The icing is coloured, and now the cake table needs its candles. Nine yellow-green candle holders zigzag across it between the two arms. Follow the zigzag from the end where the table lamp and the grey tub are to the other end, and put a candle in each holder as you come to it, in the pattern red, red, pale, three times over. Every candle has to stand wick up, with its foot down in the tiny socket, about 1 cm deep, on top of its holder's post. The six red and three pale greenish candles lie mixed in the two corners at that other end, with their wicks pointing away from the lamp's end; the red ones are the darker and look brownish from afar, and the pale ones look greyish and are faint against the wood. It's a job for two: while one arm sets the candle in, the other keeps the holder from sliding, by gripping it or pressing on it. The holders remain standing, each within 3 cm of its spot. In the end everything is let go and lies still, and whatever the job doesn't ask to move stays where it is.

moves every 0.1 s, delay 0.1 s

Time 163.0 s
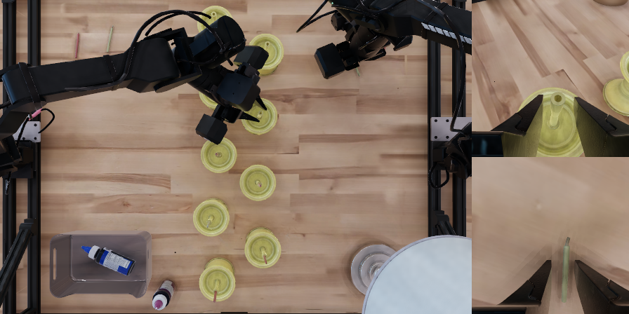C590 R565712304507599492592497538016 L513684271570559460451498413021

R501502499500500500485 L501501500500500500488
R501502499500500499488 L500501500500500501491
R500502499
hold
R500501499
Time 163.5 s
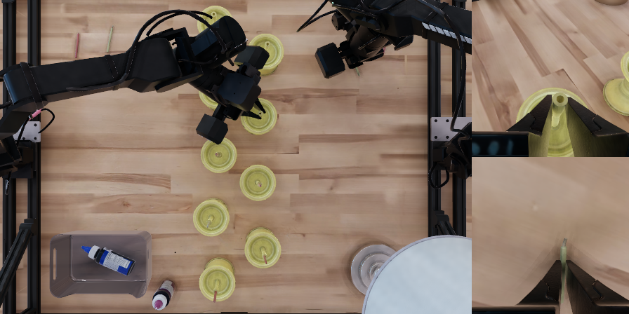C590 R565712304507599493592496538003 L513685271570560460452498413010

R500501499
R500502499
R501502498
R501502498
R500502499
R500502499
R500502498
R500502498
R501502499
R501502499
R500502498
R501502499
R501502499
R500502498
R499496498500499501497
R499490498
R499492498
R497491497501498502497
R495489496503497504497
R494487496504496505497
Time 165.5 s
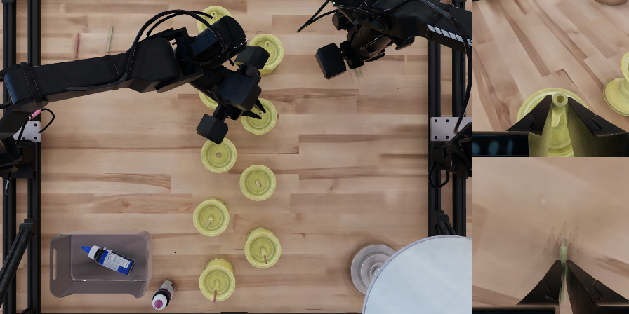C590 R564708303505600494592498540003 L513685271570560460452498413010

R495490496503497504497
R494492495503496505497
R491492493505495507497
R490491493506494507497
R491493493505495506497
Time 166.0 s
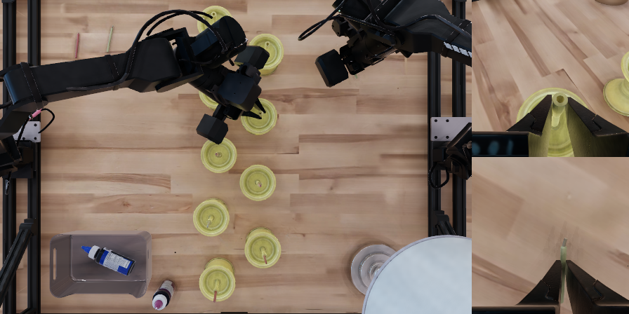C590 R560703301496600502589503546003 L513685271570560460452498413009

R492493493505495506497
R491492493505494507497
R490491493506494508497
R491492494505495507497
R492493493505495506497
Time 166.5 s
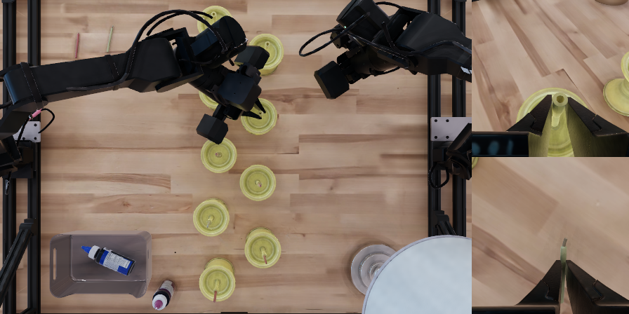C590 R555699297483598510583509555003 L513685271570560460452498413009

R491492493505494507497
R490492492506494507497
R491493494505495506497
R491492494505495507497
R491492493506494507497
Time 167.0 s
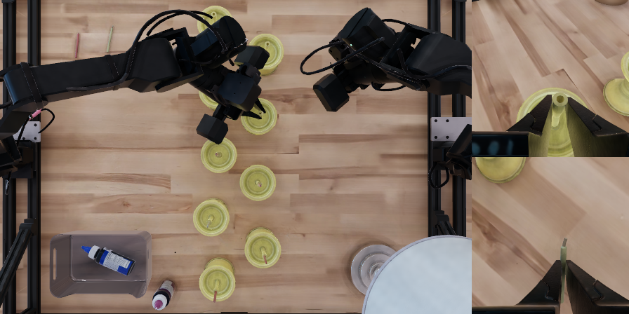C590 R551695294471594516576513564003 L513685271570560460452498413009

R490492492506494507497
R491492493505495506497
R492492494505495506497
R491492493506494507497
R490492493506494508497
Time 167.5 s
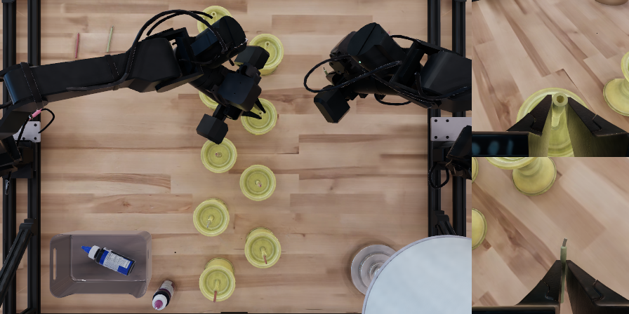C590 R546691291458588522568515572003 L513685271570560460452498413009

R492493494505495506497
R492493493505495506497
R490491493506494507497
R490491493506494508497
R492493493505495506497
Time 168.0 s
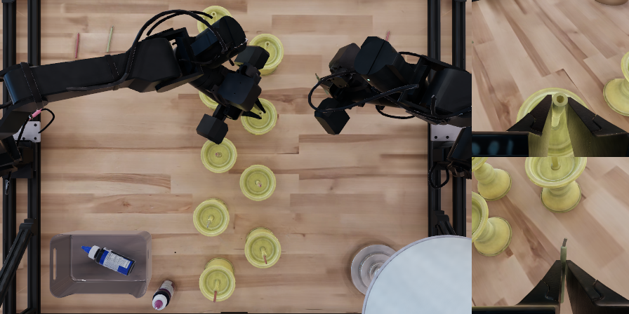C590 R541687288445580525558515580003 L513685271570560460452498413009

R492493493505495506497
R490492493506494507497
R490491493506494508497
R492493494505495506497
R492492493505495506497
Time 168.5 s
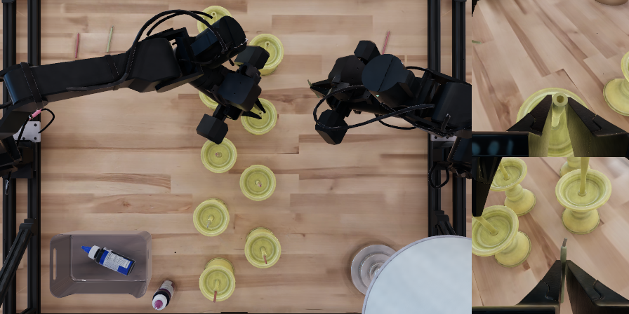C590 R536683284434570526549514586003 L513685271570560460452498413009

R491492493506494507497
R490491493506494507497
R491493493505495506497
R491492493505495507497
R491492493506494507497
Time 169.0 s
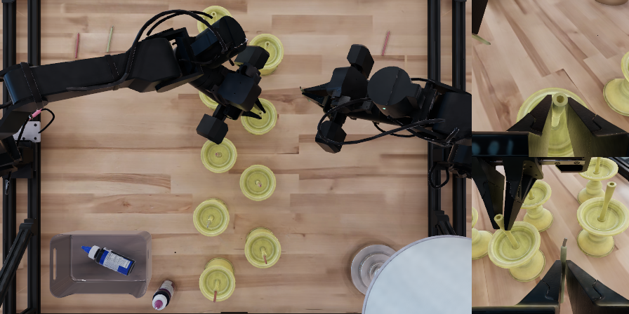C590 R531679281424560526539510591003 L513685271570560460452498413009

R490491492507493508497
R492492493505495507497
R492493493505495507497
R491492493506494507497
R490492492507493508497
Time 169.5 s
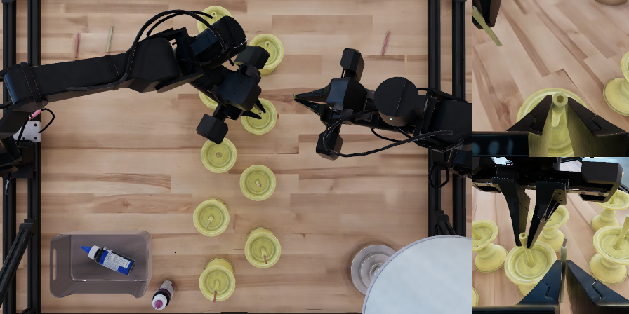C590 R526675278415547523529506596003 L513685271570560460452498413009

R494495494505495505497
R494494495505495506497
R492493493506493508497
R491492493507492509497
R491492492508492510497
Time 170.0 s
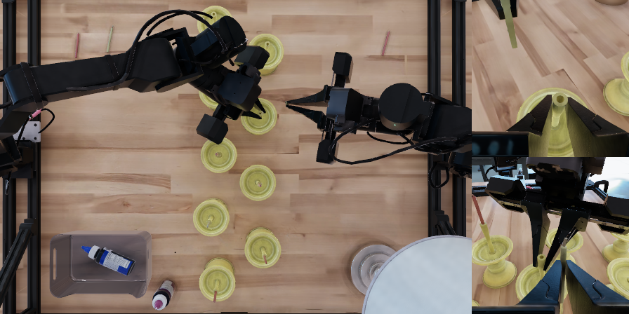C590 R522671274407533517518498598003 L513685271570560460452498413009

R491492492509491510497
R493494494507493508497
R494496495505495506497
R495498496504496505497
R495497496505495505497
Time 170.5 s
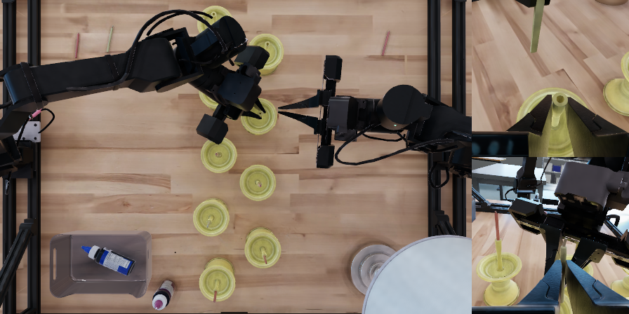C590 R518668271402518509507489599003 L513685271570560460452498413009

R495498497504496505497
R495500498502498503497
R496502499501499502497
R496502499501499501497
R495501499501498501497
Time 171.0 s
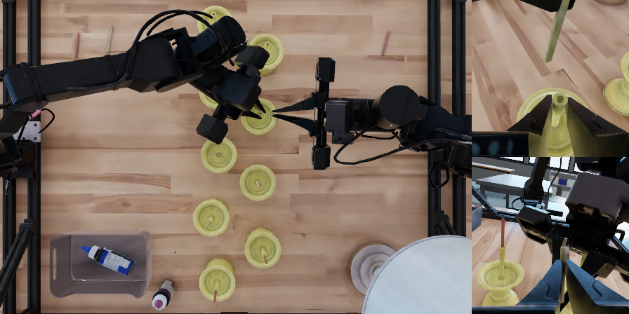C590 R515667270401511505503484599003 L513685271570560460452498413009

R497501499
R497500500
R497502500
R496502500
R496502500
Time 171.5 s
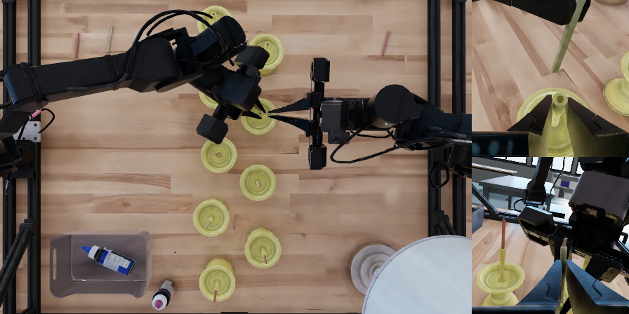C590 R513668270401511503501484599003 L513685271570560460452498413009

R496501500
R496502500
R497502501
R498501501
R498501500
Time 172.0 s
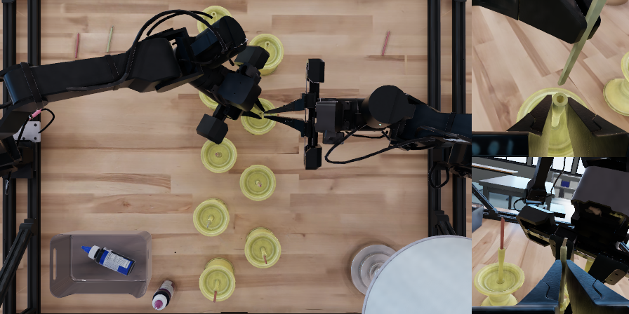C590 R512669270401511503501484599003 L513685271570560460452498413009

hold
hold
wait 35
R499502501501500501497
R498504502503500503497
R499505502503500503497
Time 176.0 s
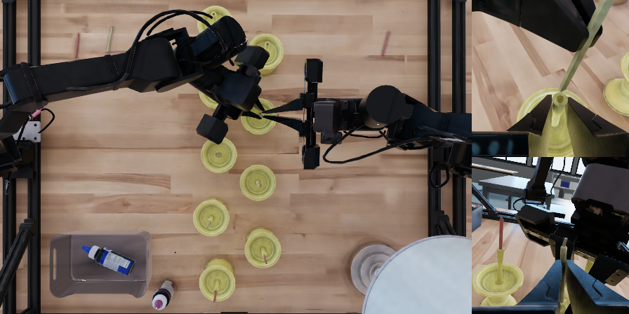C590 R511670270401510503502483599003 L513685271570560460452498413009

R499504501503500503497
R500504500
R501504499
R501502499
R501503499
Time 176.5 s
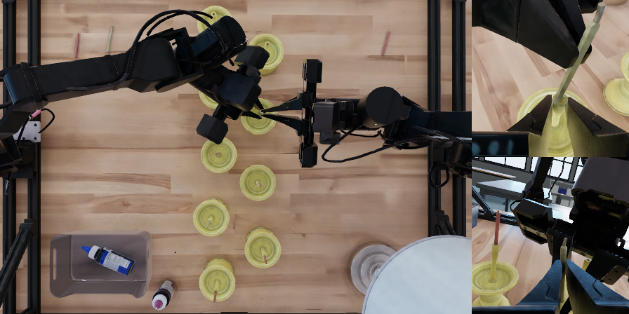C590 R511671271400506504503479598003 L513685271570560460452498413009

R501503499
R501503499
R501503499
R501504499
R501504498
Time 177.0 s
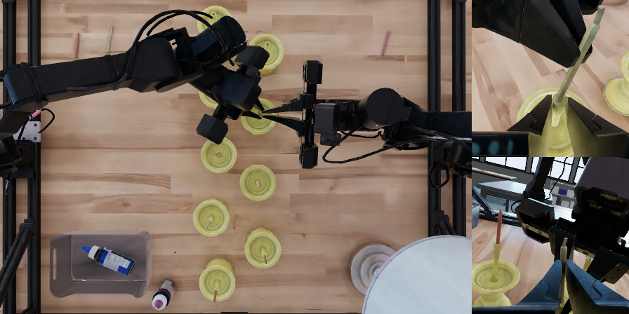C590 R511672270400505504503479598003 L513685271570560460452498413009

R501504498
R500504497
R500504497
R500504499498499499497
R500503500496499499497
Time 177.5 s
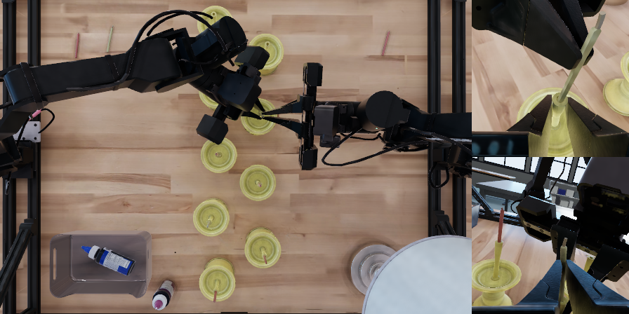C590 R511672270400505504503479598003 L513685271569560460451498413009

R500503501493500500497
R499504502491500500497
R500504502493499499497
R499504502495499499497
R499505502494500499497
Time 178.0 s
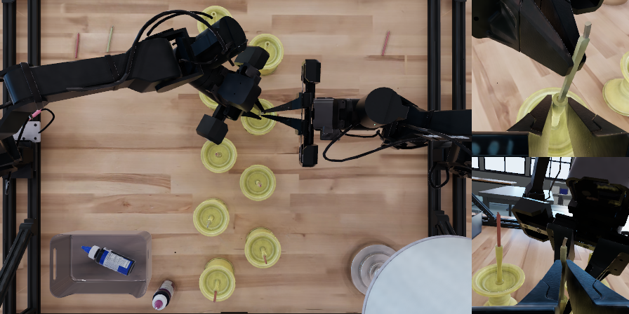C590 R511673271400505503502490599003 L513685271569560460451498413009

R500505502495500499497
R500506501496500499497
R500506501
R500504500
R501503500
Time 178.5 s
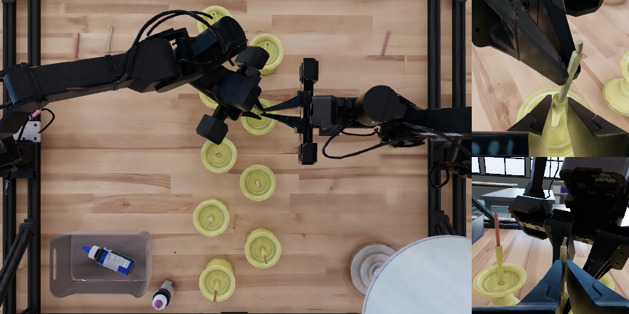C590 R510674271400505502502495600003 L513685271569560460451498413009

R501503500
R501503500
R501503499
R500503500
R500502500
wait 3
R500501500499500500515
R500501500499500500515
R500500500500500500512 L500500499500500500516
R500495501 L501500500500500500516
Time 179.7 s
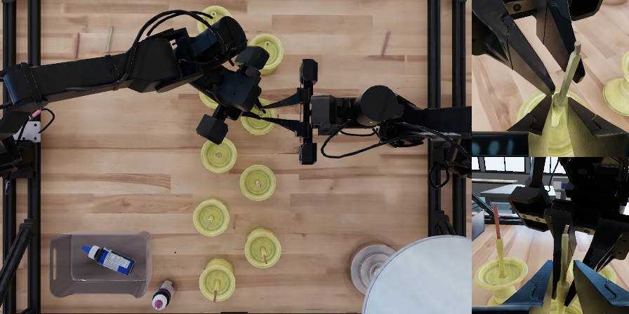C590 R511677271400508502502497600016 L513685271569560460452498413011

R504494501501500501507 L500500500500500500511
R508495501500499500507
R510494503500497498506 L496498502500500500505
R509492506501496497500 L492495504500500500505
R509491507501495497500 L490493506
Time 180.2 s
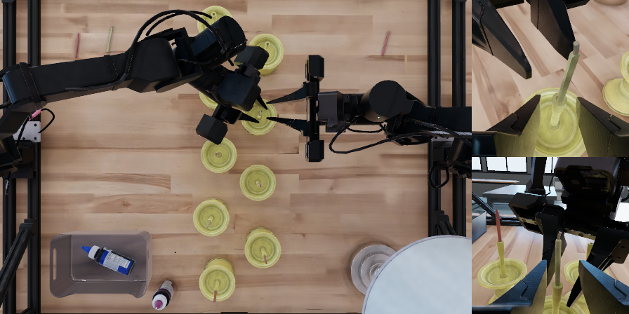C590 R514674273400509501500497600024 L512684271570560460452498412027

R507492506501496499500 L492494505
R505493505501497498500 L492495504500499501500
R503492505502496498500 L490493505
R503492506502496498500 L488493506499498501500
R503492506501495498500 L488493507
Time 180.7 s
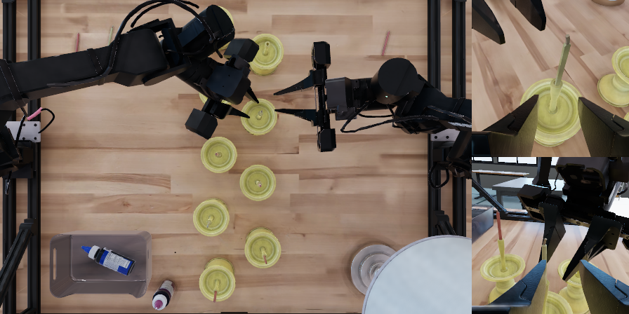C590 R516671276401513494493495600024 L508680273570560461453497412029

R502492506501496497500 L488493506499498501500
R503492506501496497500 L488492506
R502492505501496498500 L490493504
R501494505501496498500 L490494504500498501500
R500495504502496499500 L489493505
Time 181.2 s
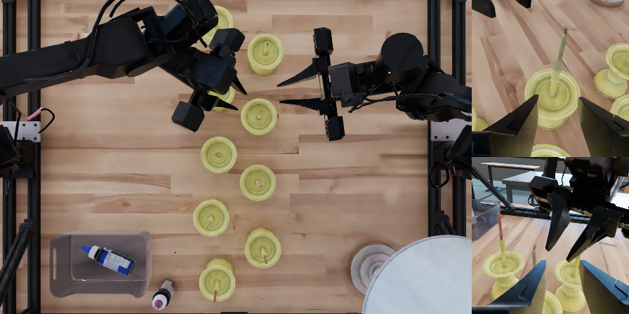C590 R518667279402518487486495599024 L502677276570560462455496411029

R500496504501496498500 L487493506499498501500
R500496505501497498500 L487494507499498501500
R500496505501497498500 L487494506499498502500
R500496505501496498500 L488493506500498501500
R499497504501496498500 L488493506500498501500
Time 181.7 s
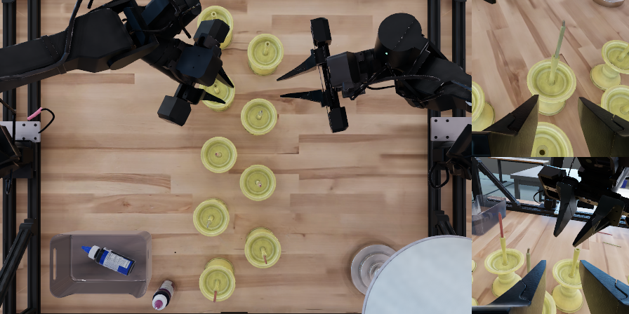C590 R518665281404521482480494598024 L496673279570562464459494409029

R499497503501497499500 L491496504
R498499503501498499500 L490495504499498501500
R496500503501498498500 L489495505499497502500
R495501504501497498500 L487494505499497502500
R495501504501497498500 L487494506
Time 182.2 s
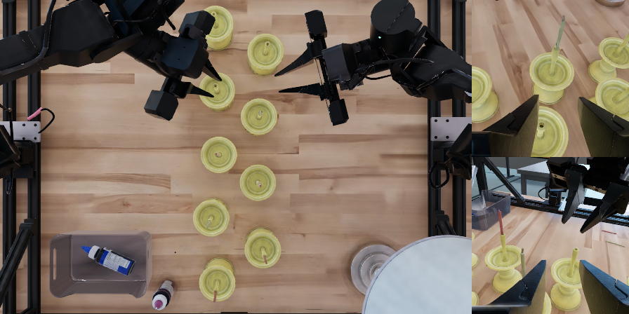C590 R516665283406525477475493597024 L491670281570563466462492408029

R495501503501497498500 L487494506499498501500
R495501503501497498500 L487494506499497502500
R495501503501497499500 L488494505499497502500
R494502503500497499500 L488497506499497502500
R493502503501497498500 L487499507499496502500
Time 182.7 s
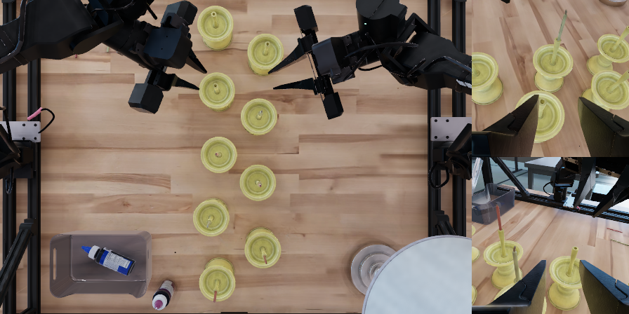C590 R514666284408528473470493595024 L485667284570564468466490406029

R493503503501497498500 L486500506499496502500
R493503503501497498500 L486500506499496502500
R493504503501497498500 L486500506499496502500
R493502503501497499500 L487500506499496503500
R493502503501497499500 L487502505499496503500
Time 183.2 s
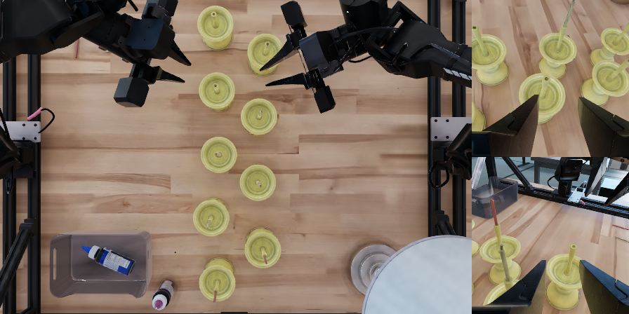C590 R511668286411532468465493593024 L478667287570566471473487405029

R494502503501497498500 L487504506499495503500
R494503502501497498500 L487506506498495503500
R494503503501497499500 L487507506498495503500
R494503502501497499500 L487506506498495503500
R494502502501496498500 L487506506498495503500
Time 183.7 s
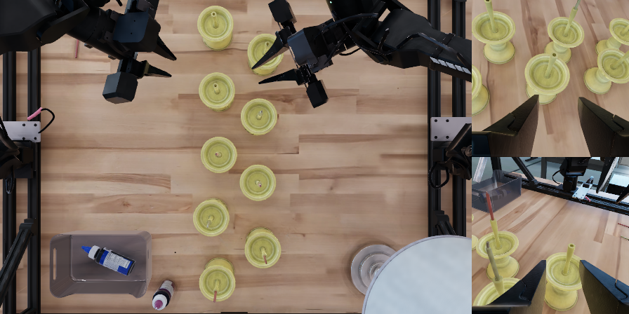C590 R508670287413535464460493591024 L471669290568569475481483403029

R496501502 L492504504499496502500
R496501502501498499500 L492504503499496502500
R495502502501498499500 L490505504499496503500
R494502502501497498500 L488507506499495503500
R494502502501497498500 L487507506499494503500
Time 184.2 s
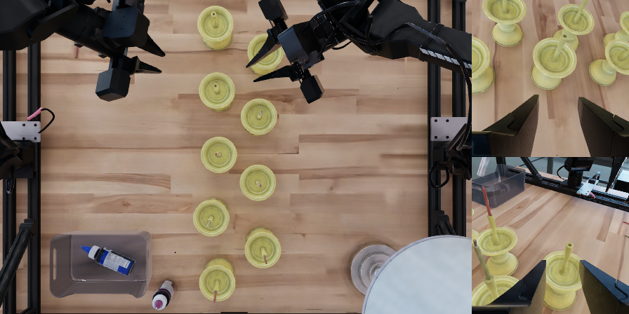C590 R505671288416538461455493589024 L466672293567571479489481402029

R494502503501497498500 L487507506498494503500
R495502503501497499500 L489506505498495503500
R495502502501497499500 L489506505498495503500
R495502502501497498500 L488506505498494503500
R495502502501496498500 L487508505498494504500
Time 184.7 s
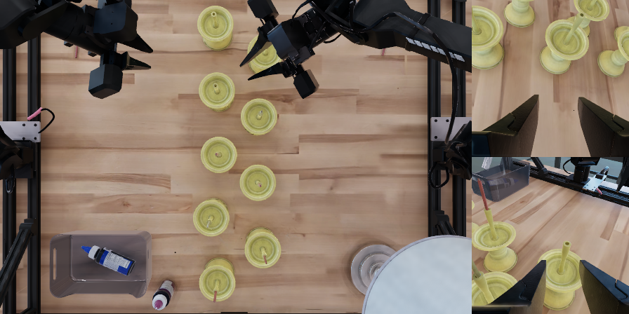C590 R503673289420541457451494587024 L460675295565574483500477403029

R495502502501496498500 L487507506498494504500
R495502502501497498500 L487507506498494504500
R496501502501498499500 L491505504499496503500
R496502501501497498500 L491505504499496503500
R496502501501497498500 L489506505498494503500
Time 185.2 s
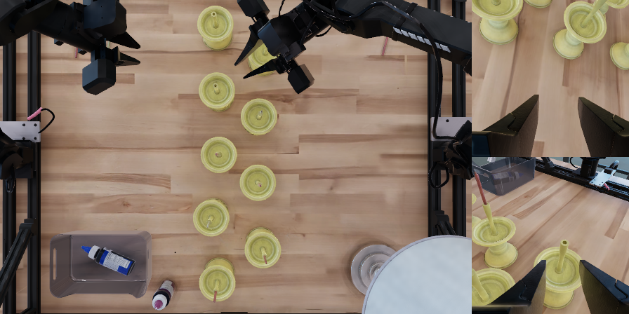C590 R500674290424545453446495584024 L455678298562577486510475404029

R496502502501496498500 L487507506498493504500
R495502502501496498500 L487507506498493504500
R495502502501496498500 L488507505498494504500
R496502502501497498505 L487507505498494504500
R497501502501497498505 L487507505498493504500
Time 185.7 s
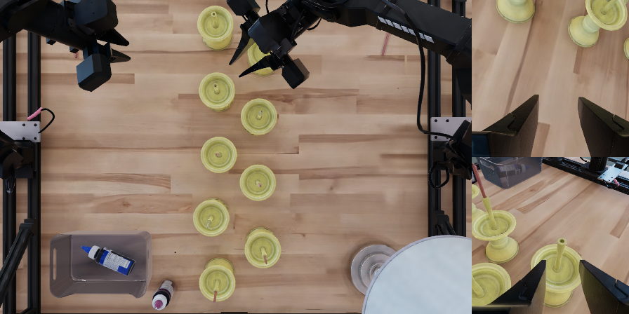C590 R498675291429549449440496580025 L448681300558581490522473406029

R496501501501496497500 L487507506498493504500
R496501502502496497500 L487507506498493504500
R497502501501497498500 L490506505498494503500
R497502502501497498500 L490506504498494504505
R497502501501496498500 L488506505498493504505
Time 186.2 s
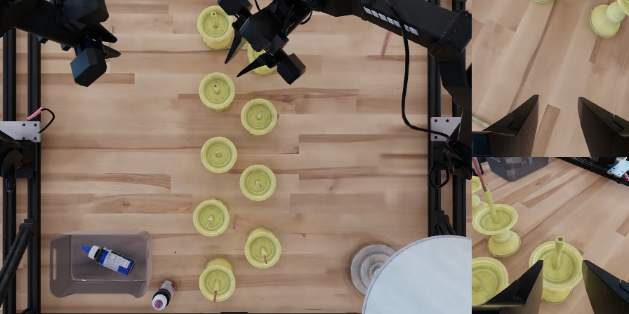C590 R497677291434553446435497576029 L442684303554584494534472410029

R497500502502495498500 L487507505498492505500
R497501502502495497500 L487507506497492505500
R498501501501497498500 L492505503498495503500
R499501500500497498500 L492505504498495503500
R498501500501497498500 L490506505498493504500
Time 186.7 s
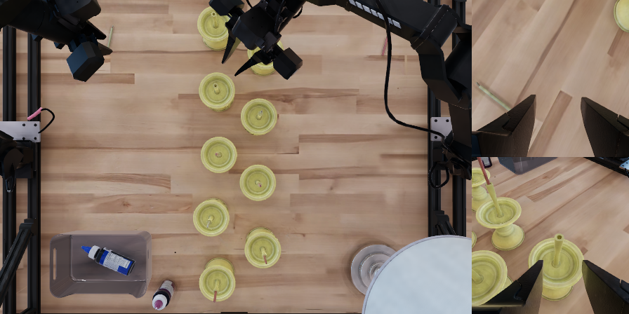C590 R496677292441556442430499571029 L437687305548587496546471416033

R497500501501496498500 L487507506498491505500
R498501501501497498500 L488506505498492505500
R499501501501497498500 L488506505497492505500
R499500500501498498500 L488507505497491505500
R499500501501498499500 L487507506497490505500
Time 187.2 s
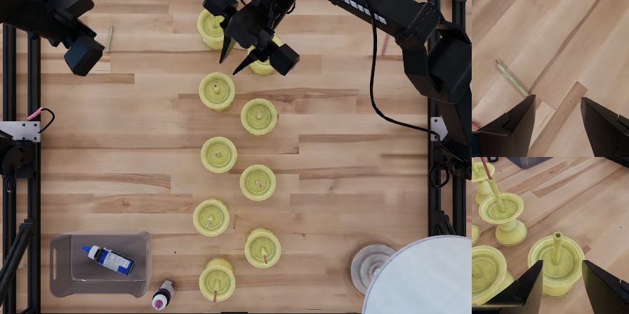C590 R495678292446559440426501567029 L431690308541591499559472424033

L491505504498493504500
L490505504498493505500
L489506504497491506500
L488506505496490506500
L488506506497489506500
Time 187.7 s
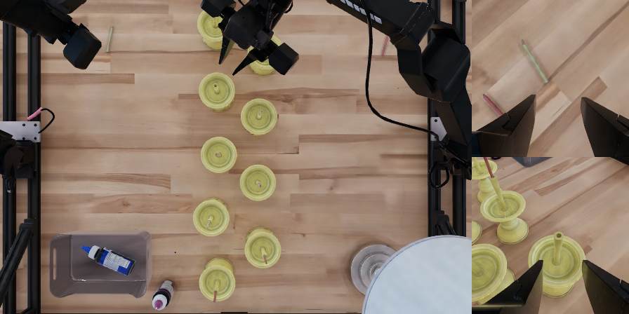C590 R495678292448560439424501565029 L425693310533594500572475435033

L489506506497489506500
L489505505497490506500
L494503503498494504500
L495502502498494504500
L494503503498492505500
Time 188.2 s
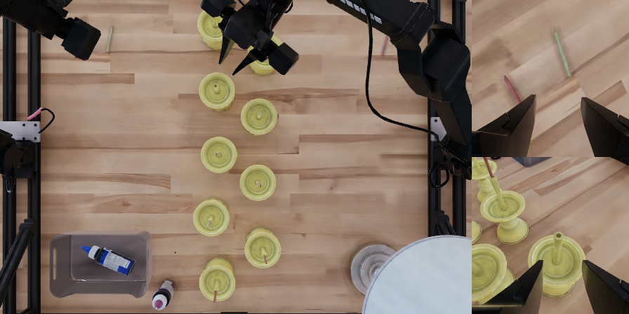C590 R495678292448560439424501566029 L421696312524597500583479448033

L492504504498491505500
L494504503498493504500
L495502502498493504500
L494502502497492505500
L494503502497491505500
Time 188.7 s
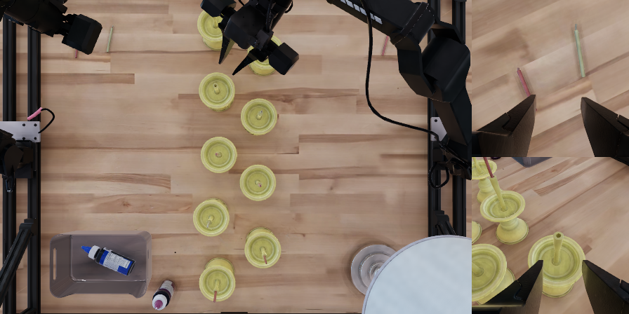C590 R495678292448560439424501566029 L418697313517599499590484460033

L495503503498492504500
L496502502498493504500
L496502502498493504500
L496502502498493505500
L496502502498492505500
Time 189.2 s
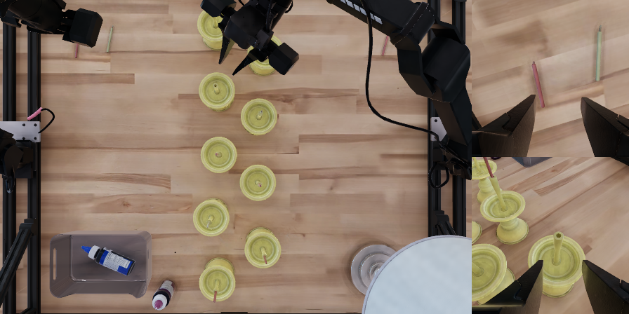C590 R495678292448560439424501566029 L415699314509599496596490473033

L497501501498495503500
L497501501498495503500
L496502502498494504500
L496502502498492504500
L496502502498493504500
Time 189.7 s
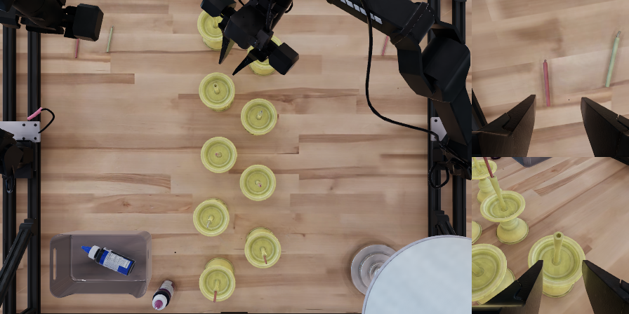C590 R495678292448560439424501566029 L413699315503600494599496484033

L496502502498494504500
L497501501498495504500
L498500501499497502500
hold
hold
